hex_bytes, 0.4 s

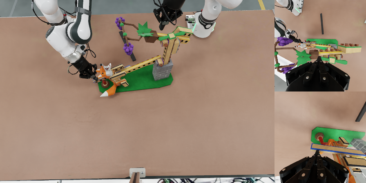R -274 917 421, 43 85 -31, 84 -26 47, 0. L 95 570 509, -24 97 -7, 93 25 26, 1. Camera 1046, -2 94 34, 100 2 0

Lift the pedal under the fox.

AEB8617C280B8717D5FE9800800800800800800FFF
